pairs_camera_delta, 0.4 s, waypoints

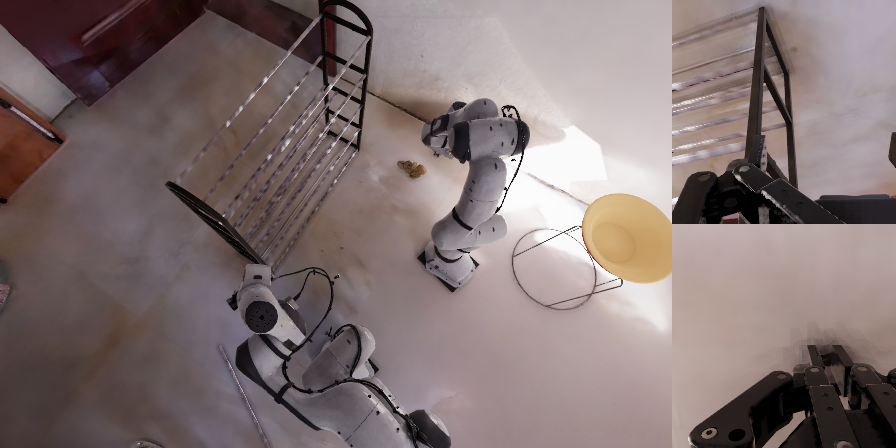R 488 -340 1640, 1 33 94, -85 -49 18, 14. L -269 183 1050, -32 -4 94, -75 61 -23, 88. Camera 1456, 0 -33 -95

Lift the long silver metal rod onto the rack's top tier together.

R: position x=+0 y=-10 z=-30 grip=+30
